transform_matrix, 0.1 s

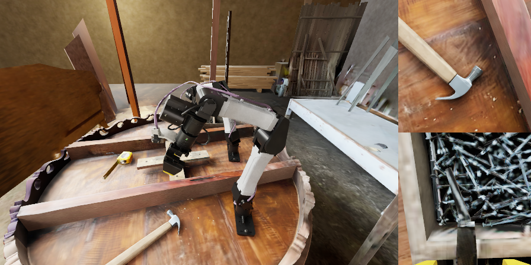R 310 -499 116, 23 1 -97, -2 -100 -1, 32. L 277 270 305, 48 1 -88, -1 -100 -1, 94. Camera 149 713 663, 7 -87 -48, -100 -8 0
right matrix: 0.974 -0.023 0.227 0.310 -0.025 -1.000 0.007 -0.499 0.226 -0.012 -0.974 0.116; gripper: 0.032
left matrix: 0.880 -0.010 0.475 0.277 -0.014 -1.000 0.005 0.270 0.475 -0.011 -0.880 0.305; gripper: 0.094

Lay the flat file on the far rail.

right matrix: 0.973 -0.018 0.228 0.312 -0.020 -1.000 0.005 -0.498 0.228 -0.010 -0.974 0.104; gripper: 0.033
